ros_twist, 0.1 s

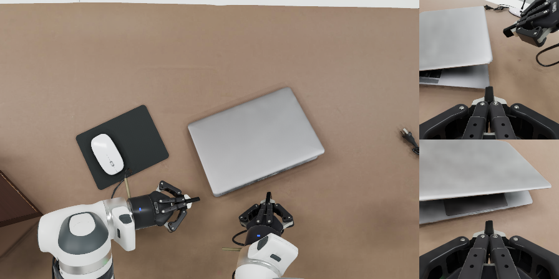R 392 -140 72, 66 -26 -70, 4 -92 38, 0. L 387 47 56, 16 -90 -41, -94 -27 23, 0. Camera 454 20 879, 11 -2 -99, -1 -100 1

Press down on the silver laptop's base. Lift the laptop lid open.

right_twist: {linear: {x: 0.005, y: 0.001, z: -0.005}, angular: {x: -0.01, y: -0.02, z: 0.02}}
right_gripper: {position: 0.000}
left_twist: {linear: {x: -0.003, y: -0.004, z: -0.011}, angular: {x: 0.00, y: 0.00, z: 0.00}}
left_gripper: {position: 0.000}
